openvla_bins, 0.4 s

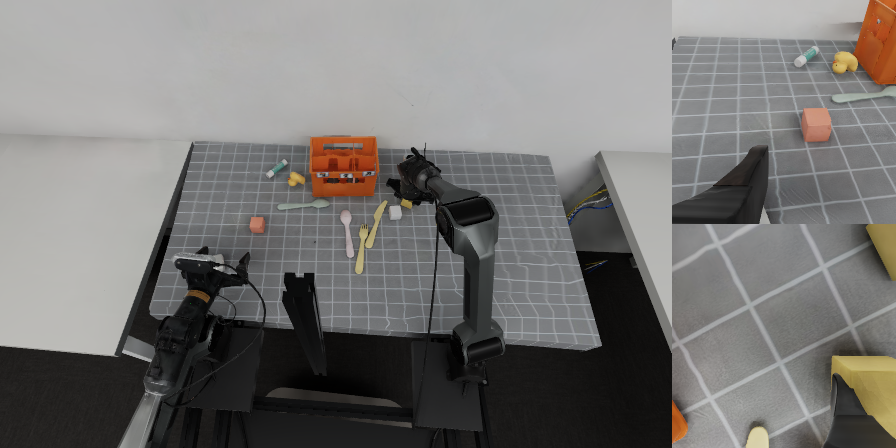R 222 -76 1096, 12 27 95, 88 42 -23, 27. L -265 74 868, 19 -62 76, 98 13 -15, 100. Camera 941, 1 -49 -87

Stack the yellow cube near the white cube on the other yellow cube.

140 100 111 126 114 101 0 128 128 128 128 128 128 255
